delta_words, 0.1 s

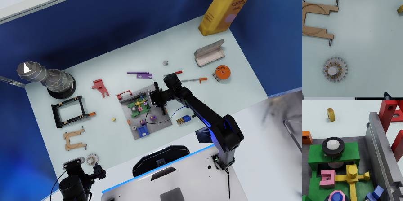R -21 909 127, -83 50 -23, -26 1 97, 13. L -264 775 -165, -16 88 44, 94 0 35, 79. Camera 968, 0 99 15, 100 0 0

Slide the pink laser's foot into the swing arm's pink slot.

R left 7 up 5 near 20 tipaway 1 ccw 2 close 13 L right 0 open 1
